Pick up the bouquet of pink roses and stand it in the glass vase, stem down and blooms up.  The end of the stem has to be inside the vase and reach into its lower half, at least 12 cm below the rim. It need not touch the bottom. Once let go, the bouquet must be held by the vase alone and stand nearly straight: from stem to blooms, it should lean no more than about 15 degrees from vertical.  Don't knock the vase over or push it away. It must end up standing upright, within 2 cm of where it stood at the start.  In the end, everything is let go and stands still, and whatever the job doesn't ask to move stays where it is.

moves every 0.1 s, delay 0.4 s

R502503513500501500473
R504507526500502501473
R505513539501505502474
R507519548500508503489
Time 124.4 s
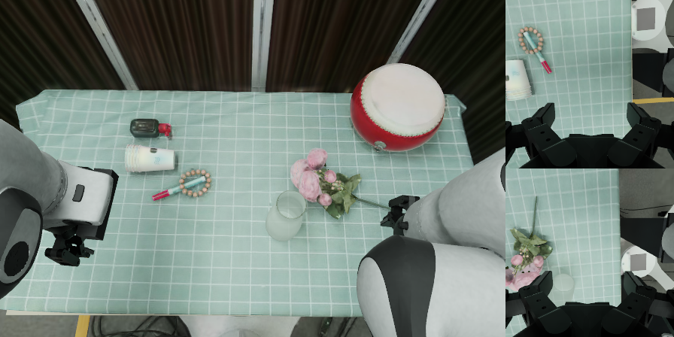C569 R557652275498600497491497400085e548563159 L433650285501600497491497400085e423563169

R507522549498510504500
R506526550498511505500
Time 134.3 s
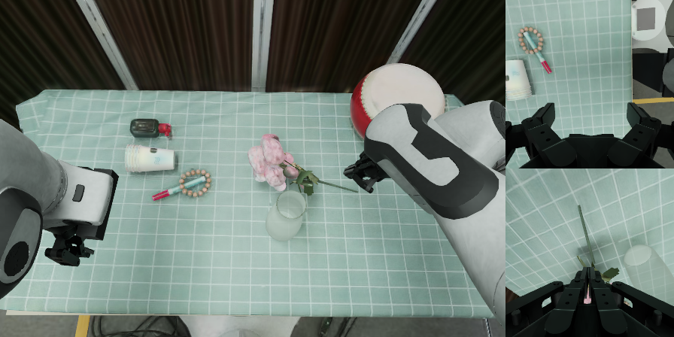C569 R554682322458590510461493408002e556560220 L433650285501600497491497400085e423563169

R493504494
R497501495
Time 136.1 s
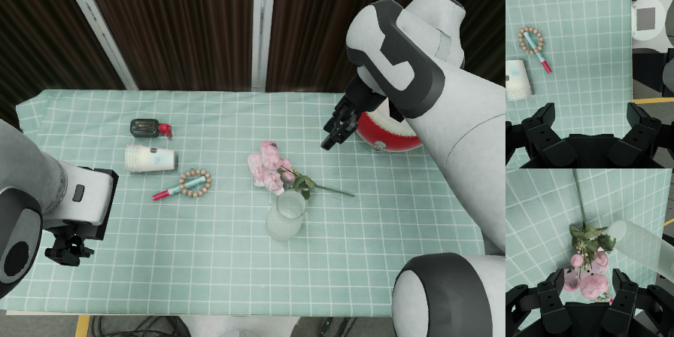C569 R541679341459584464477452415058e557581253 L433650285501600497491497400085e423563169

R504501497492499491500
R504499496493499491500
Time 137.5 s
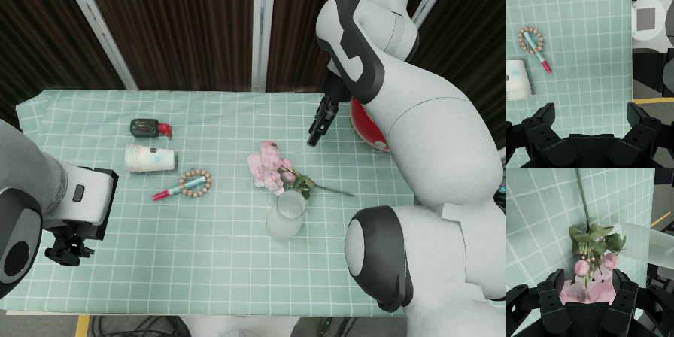C569 R536690346466576444480436426058e555606269 L433650285501600497491497400085e423563169

R507492495497500492500
R505492495497500493500
R503494497498499495500
R501496498
R501498498
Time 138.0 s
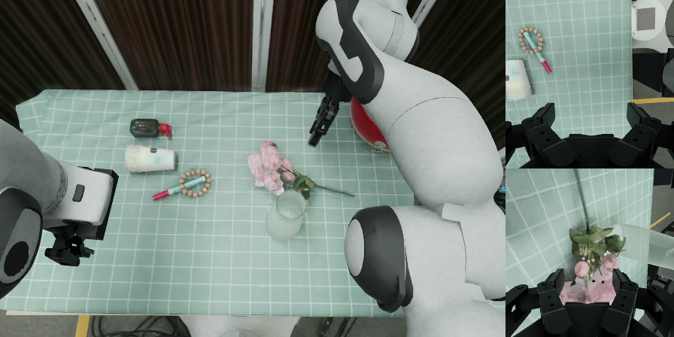C569 R537690345468576444478436426058e555606269 L433650285501600497491497400085e423563169

R501499498
R502499498
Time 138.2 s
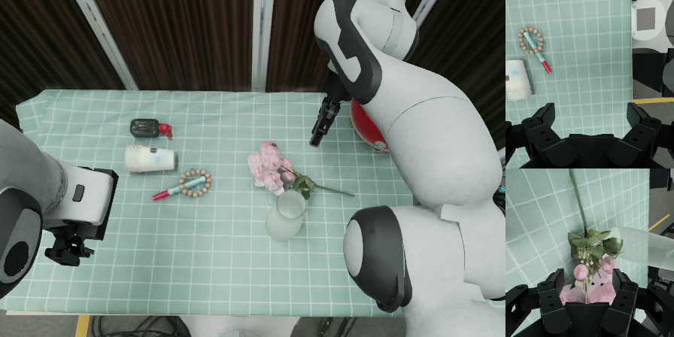C569 R537689345470576443476436427058e555606269 L433650285501600497491497400085e423563169

R502499498
R502499498
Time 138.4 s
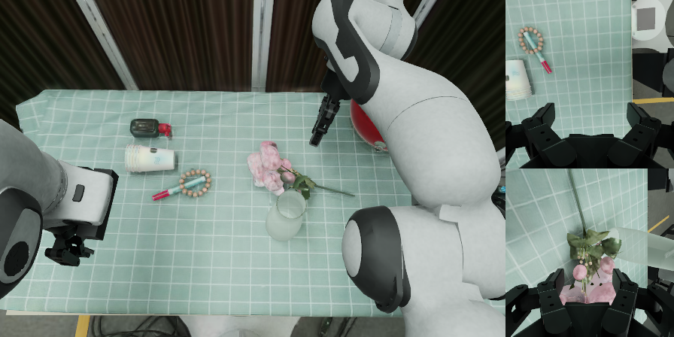C569 R537688345471577442476436427058e554606269 L433650285501600497491497400085e423563169

R502499498
R502499498
R501499499
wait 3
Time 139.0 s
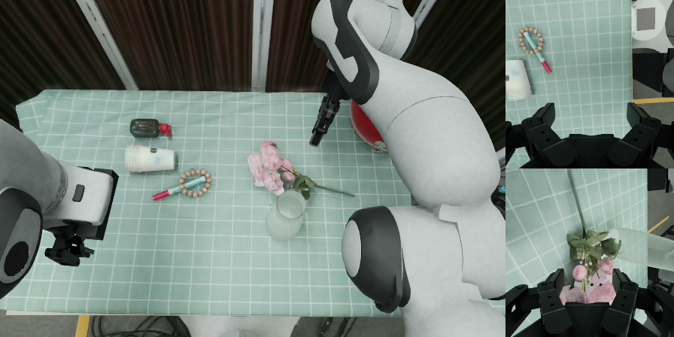C569 R537688345472577442476436427058e554606269 L433650285501600497491497400085e423563169

R496512492
R491524483499500501500
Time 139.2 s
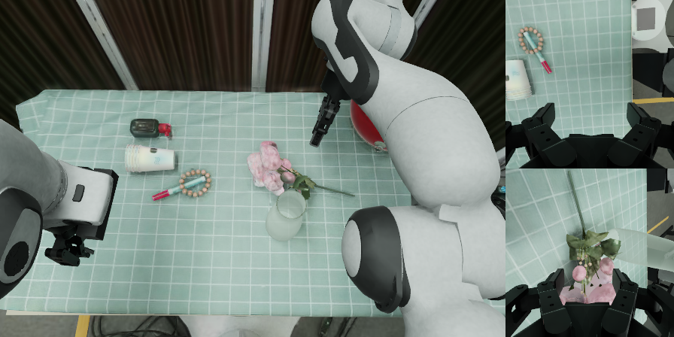C569 R537688345472576442476436427058e554606269 L433650285501600497491497400085e423563169

R490527481
R488533476498500501500
R486534472
R486533470499499502500
R489522476
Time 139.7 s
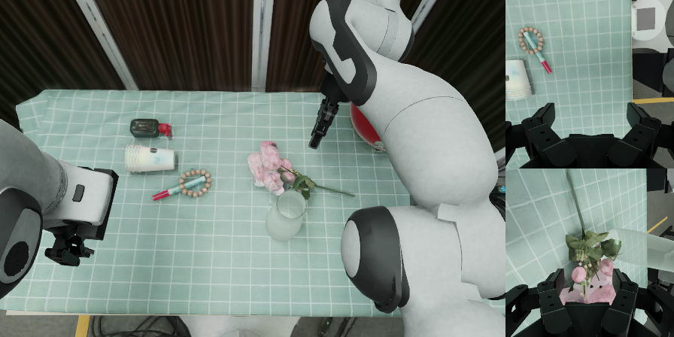C569 R536691343472576441476435428058e554606269 L433650285501600497491497400085e423563169

R490518477
R491515479502500503500
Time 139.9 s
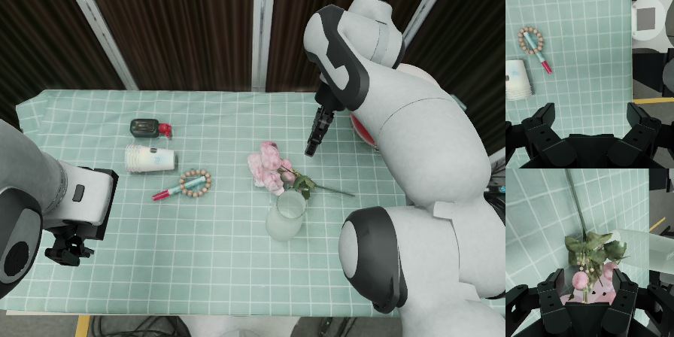C569 R535696340473575439475434429058e553605269 L433650285501600497491497400085e423563169

R491514480503500503500
R492513481503500503500
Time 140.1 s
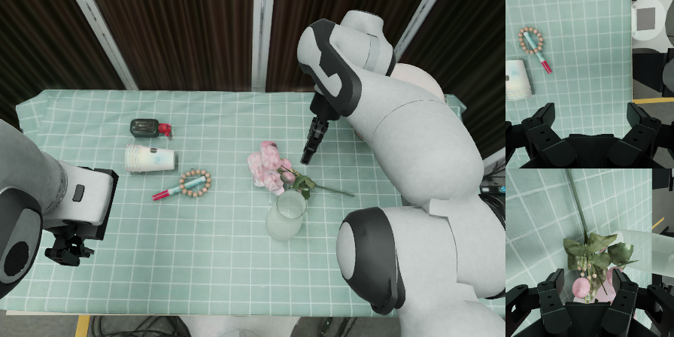C569 R533702337473574438475433430058e552605269 L433650285501600497491497400085e423563169

R492510483503500503500
R493508485502501503500
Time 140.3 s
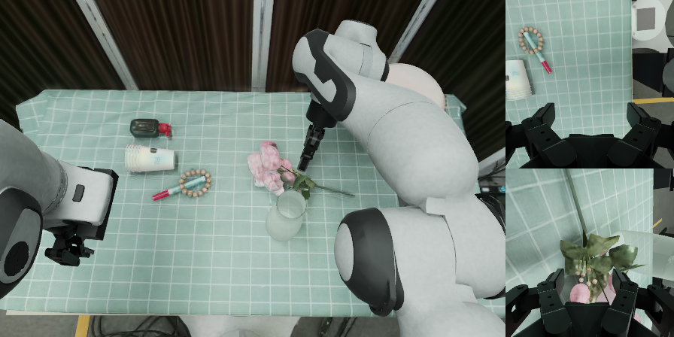C569 R532705334473573437475432431058e552604269 L433650285501600497491497400085e423563169

R494506487502501503500
R494506488503501503500
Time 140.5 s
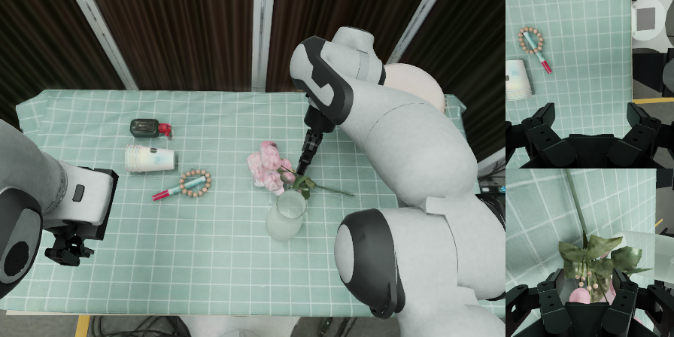C569 R531708332474573437476432431058e551603268 L433650285501600497491497400085e423563169

R494506489503501503500
R493506489503501503500
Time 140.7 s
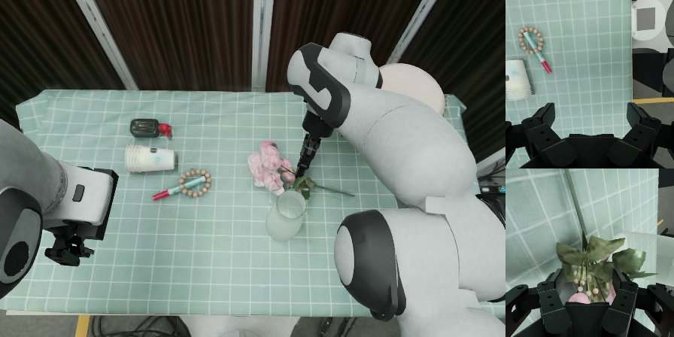C569 R530709331474573437476432431058e551602268 L433650285501600497491497400085e423563169

R493505489503501504500
R494503491503501504500
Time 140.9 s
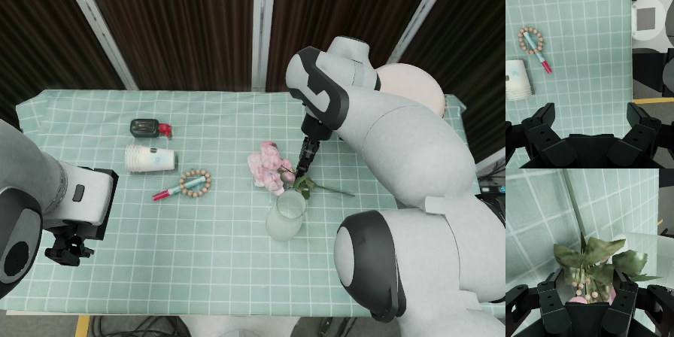C569 R530711329474573437476432431058e551602268 L433650285501600497491497400085e423563169

R495501493502501504500
R496499494502501504500
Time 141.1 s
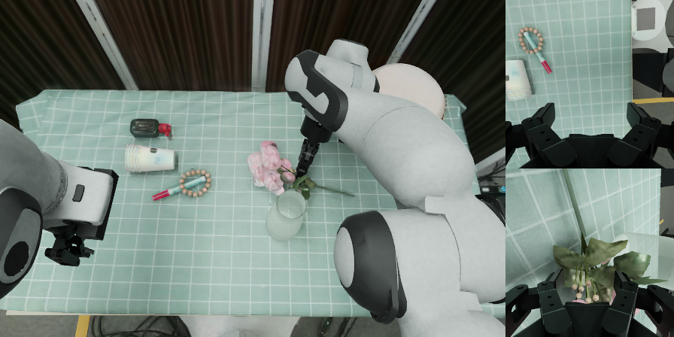C569 R530712328474573437475432431058e551601267 L433650285501600497491497400085e423563169

R496499496503501504500
R496499496503501504500
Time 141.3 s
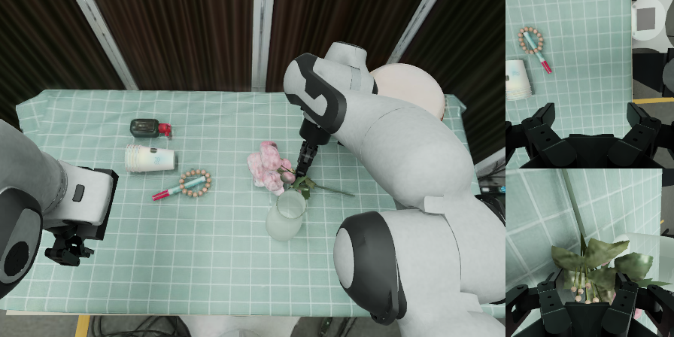C569 R529713327474573437475432431058e550601267 L433650285501600497491497400085e423563169

R496499496503501503500
R496499495502501503500
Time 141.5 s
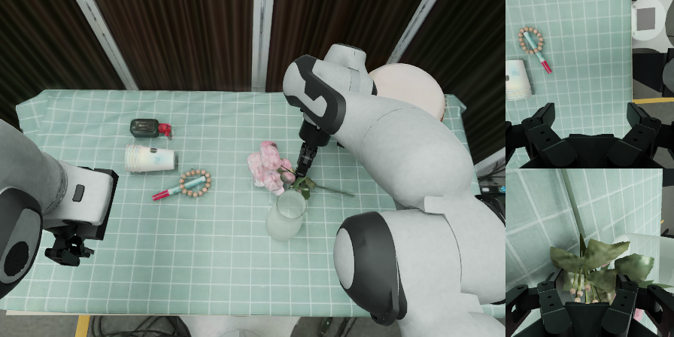C569 R529713327474573437476432431058e550601267 L433650285501600497491497400085e423563169

R496499495502501503500
R496499495502501503500
R496499495502501503500
R496499495502501503500
R496499495502502503500
R497499496502501503500
R499499497
